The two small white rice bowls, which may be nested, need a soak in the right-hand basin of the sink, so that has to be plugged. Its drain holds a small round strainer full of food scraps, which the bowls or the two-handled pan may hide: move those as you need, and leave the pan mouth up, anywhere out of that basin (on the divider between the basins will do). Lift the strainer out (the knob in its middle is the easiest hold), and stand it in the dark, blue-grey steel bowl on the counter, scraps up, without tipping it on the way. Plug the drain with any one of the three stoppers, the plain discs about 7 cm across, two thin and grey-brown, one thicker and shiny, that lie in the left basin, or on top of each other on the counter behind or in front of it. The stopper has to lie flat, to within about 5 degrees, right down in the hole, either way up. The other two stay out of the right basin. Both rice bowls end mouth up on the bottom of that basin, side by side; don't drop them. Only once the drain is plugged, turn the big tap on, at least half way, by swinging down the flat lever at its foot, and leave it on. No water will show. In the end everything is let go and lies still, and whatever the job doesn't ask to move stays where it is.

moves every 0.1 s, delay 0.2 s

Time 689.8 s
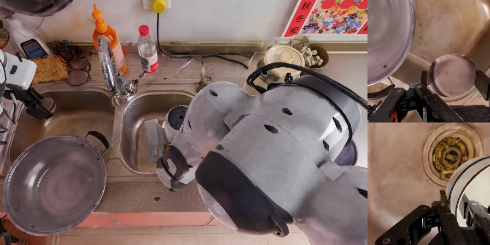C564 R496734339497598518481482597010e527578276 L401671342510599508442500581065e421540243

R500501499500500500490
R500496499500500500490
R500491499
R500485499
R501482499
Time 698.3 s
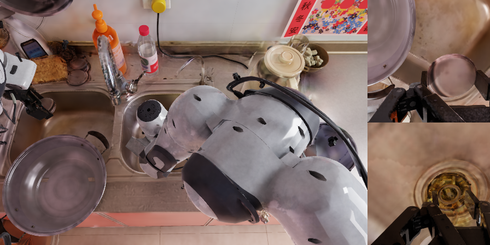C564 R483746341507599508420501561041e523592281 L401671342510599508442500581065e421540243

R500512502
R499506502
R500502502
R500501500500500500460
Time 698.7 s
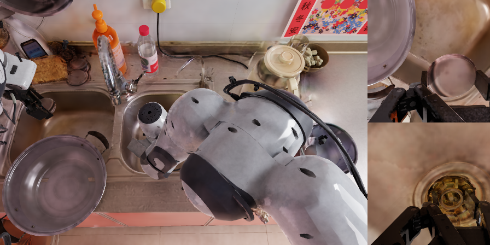C564 R484750342508599508420501561040e523594282 L401671342510599508442500581065e421540243

R500502500500500500460
R500502500500500500462
R500502500500500500466
R500502500500500500466
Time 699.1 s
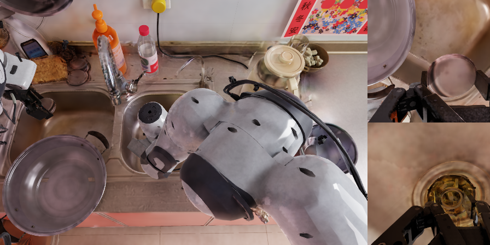C564 R484750342507599508420501561034e523594282 L401671342510599508442500581065e421540243

R500502500500500500466
R500493500
R500485500
R499472497
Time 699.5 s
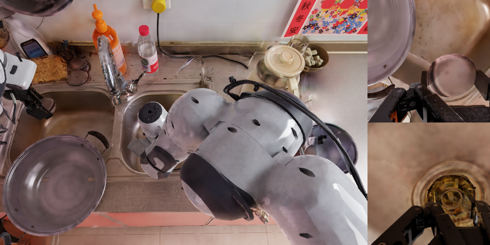C564 R484750342507599508420501561034e523594282 L401671342510599508442500581065e421540243

R499465494
R499468492
R500474493
R501487496
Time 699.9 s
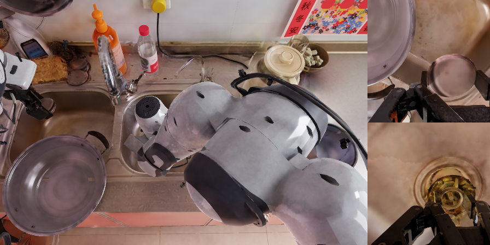C564 R483738340507599508420501560034e524586279 L401671342510599508442500581065e421540243

R501495499
hold
hold
R500498501
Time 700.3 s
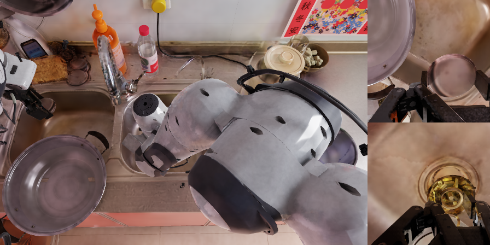C564 R483735339508599508420501560034e525582277 L401671342510599508442500581065e421540243

hold
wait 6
R498490488 L512500495500498500490
R496481477 L524501489500497500490
R498472471 L529501486500497501490
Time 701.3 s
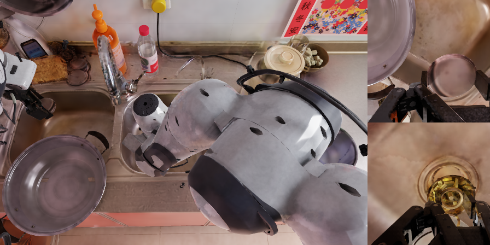C564 R483735339507599508420501561034e525581276 L402671342510599507442500581065e422540242

R502472474 L523501489500497501490
R505474477 L518501491500497500490
R503484485 L512501495
R511483493 L514501493501498500490
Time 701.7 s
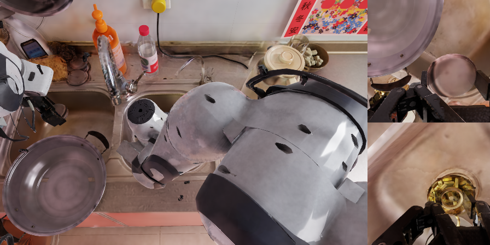C564 R482723327507599508421501561034e527570269 L413671337509599507438500578065e428539238

R520480499 L517501492500497500490
R526471498 L522502490
R515479496 L514500494500498500490
R516484500 L512500494
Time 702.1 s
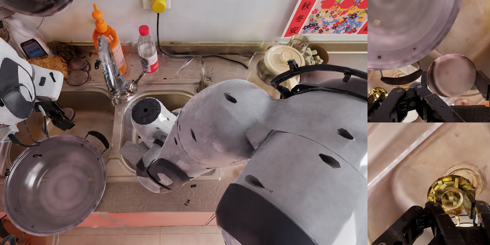C564 R487716325507599509421501561034e532564265 L418672334509599508436500577065e430539235

R520484504 L516501492501498500490
R529474505 L522501490501497500490
R520480502 L515500493
R518484501 L513501494500498500490
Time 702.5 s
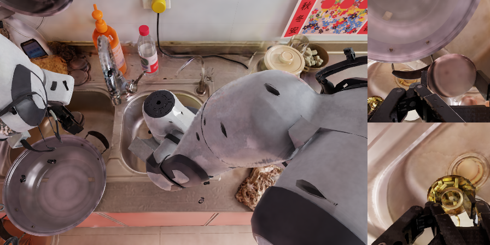C564 R495707326507599509421501561034e539557262 L425672331509599508434500575065e433539232

R520484503 L516502493500497500490
R528475505 L523502490
R521481502 L514500493
R519486500 L513500493500498500490
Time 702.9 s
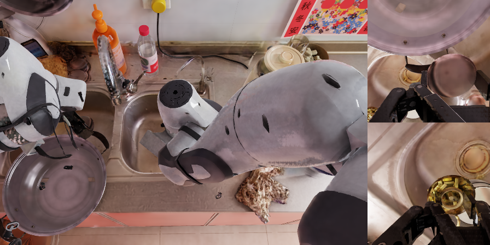C564 R504699327507599508421501561034e546551258 L432672328509599508432500573065e436539228

R522486501 L517501492500497500490
R531478504 L524501489500497500490
R533477502 L527501488501496500490
R531482500 L529502487500496500490
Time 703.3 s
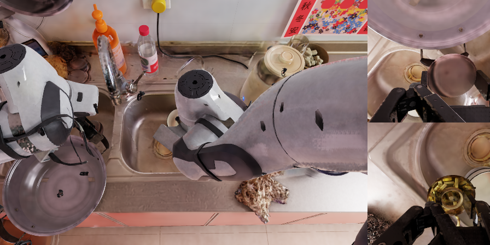C564 R515690328507599508421500561034e556545253 L440673324508599509429499571065e439539223

R518491500 L520501491
R520491501 L520500491500497500490
R525489500 L524501489500496499490
R535485500 L535503484500496500490
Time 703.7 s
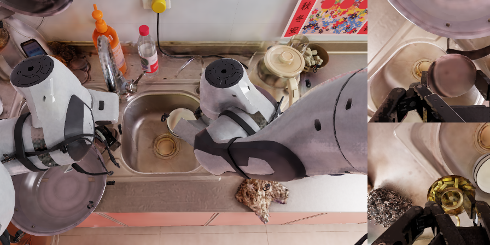C564 R524685328507599508421501561034e565541247 L448673320508599509426500567065e442540218

R536485498 L534501485501497501490
R534489497 L532502485
R534491498 L532502486501498499490
R535491497 L527502488
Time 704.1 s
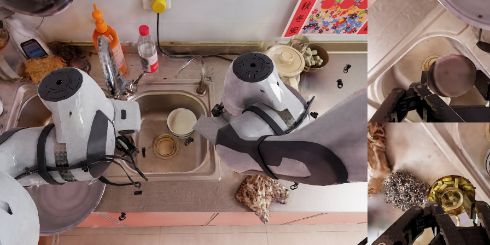C564 R538680327507599508421501561034e573539241 L463674313507599509424499565065e444541213

R534492496 L523501490
R535494496 L512500495
R536495496 L504500499
R536495495
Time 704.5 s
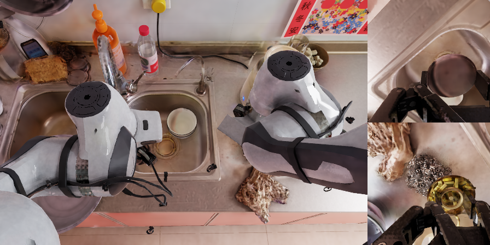C564 R553677325507599508421500561034e580538234 L472674309507599510423499564065e444542211

R536495495
R536495495 Le505502499
R536496496 Le505502498
R535496495
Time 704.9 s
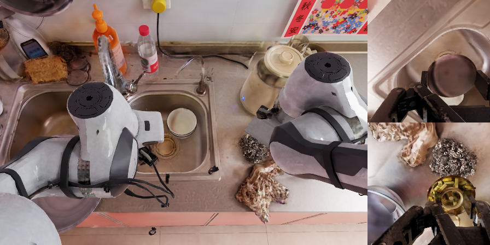C564 R567675323507599508421500561034e586539228 L472675309508599510423499563065e444542210

R536495495
R536495495
R537495495
R536496495
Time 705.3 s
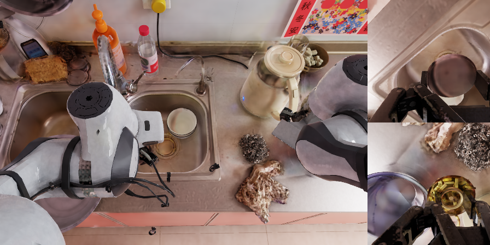C564 R582673321507599508421500561034e589539222 L472674309508599510423499563065e445542210

R536496495
R521497497
R518501498
R518504498
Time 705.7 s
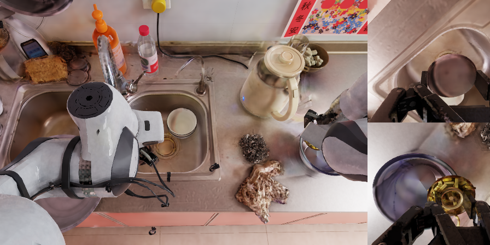C564 R594672319507599508421500561034e591540217 L472674309508599510423499563065e445542210

R524505498
R519503500
R513503500
R513502500
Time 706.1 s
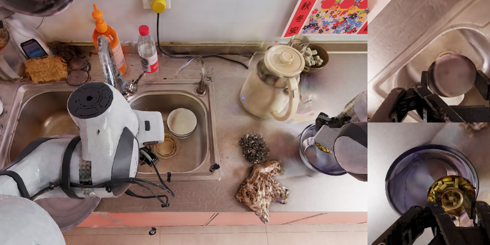C564 R601674317507599508421500561034e592540217 L472674309508599510423499563065e445542210

R511501500
R508502501
R507503501
R509504501 Le505502498
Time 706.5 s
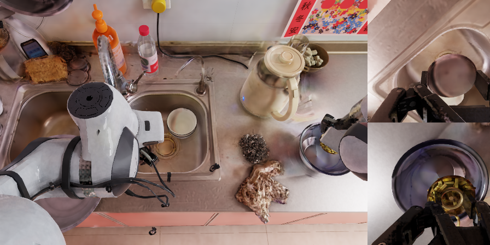C564 R604675317507599508421500561034e592540218 L472674309508599510423499563065e445542210

R509504501 Le506502497
R508503501
R505501501e503501502
R503499501e504501499
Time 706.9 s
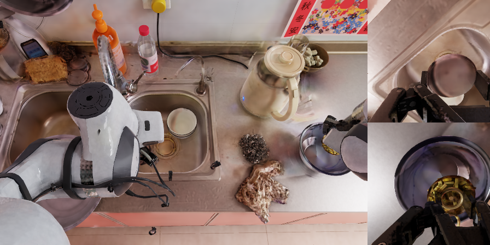C564 R606676317507599508421500561034e592540220 L472674309507599510423499563065e447543209

R502499501
hold
R502499501
hold
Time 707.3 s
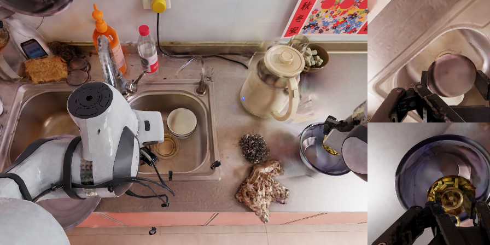C564 R607677317507599509421500561034e593540220 L472674309508599510423499563065e447543209

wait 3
L503499501e499499502
L509497502500501498490e494497505
L517495504500501495490e487494511
L522494505499501493490e480492517
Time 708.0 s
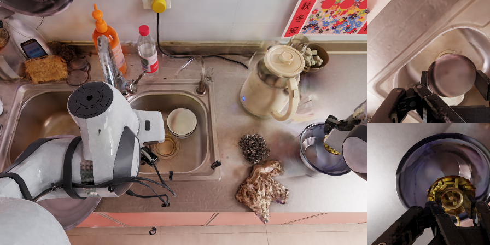C564 R607676317507599508420501561034e593540220 L473674309508599510423500564065e446542210

L526495506499501492490e477492524
L528497507499501492490e477493530
L526502507498500493490e480495535
L523509508497499495490e486497540
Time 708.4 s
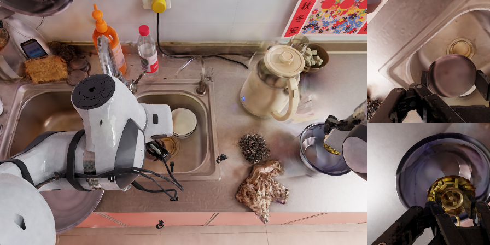C564 R607676317507599508420501561034e593540220 L484672312520598509425509565065e439540220

L520516510497499497490e493501544
L515523510497499499490e501504545
L508529510498499501490e509508542
L503532512499499504490e516510537
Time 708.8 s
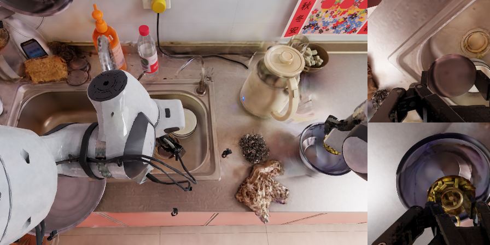C564 R607676317507599508420501561034e593540220 L492679315525597504424516564065e436540236

L498533513500499506490e522512532
L495532514502499507490e527513525
L492527515503500507490e527513517
L490522514503500507490e525512512
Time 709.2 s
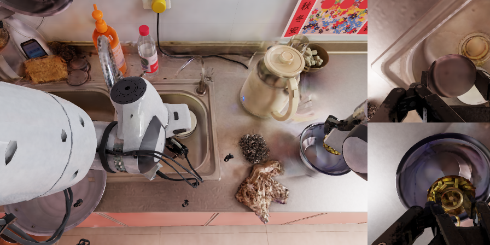C564 R607676317507599508420501561034e593540220 L492693320517598505423511563065e443544250

L491516515503500507490e521510508
L493510512503500505490e516508504
L496506506502500503490e510504501
L498501502e503501499
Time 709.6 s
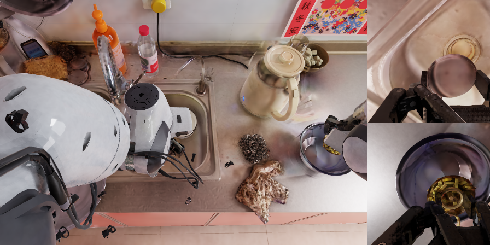C564 R607676317507599508420501561034e593540220 L488701325508599509423501563065e452549254

hold
hold
hold
hold
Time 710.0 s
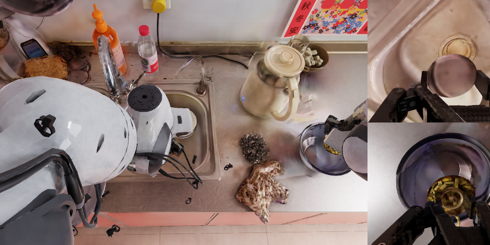C564 R607676317507599508420501561034e592540222 L488701325507599510423500563065e454550255

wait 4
R501515501 L497513505
R503530503 L494527511
R502536504 L493534515
R501533504 L496533515
R500530502 L498529514
R501533501 L495531515
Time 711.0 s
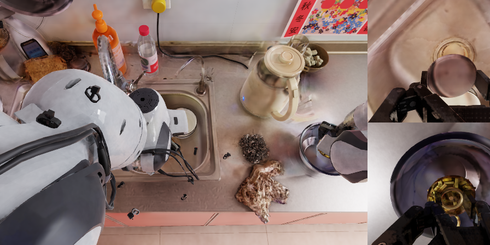C564 R608688318508599508421501561034e588540236 L485711329507599509422499563065e457556263

R499525502 L496533516
R499516502 L499529515
R500508501 L501524512
R502506500 L500519510
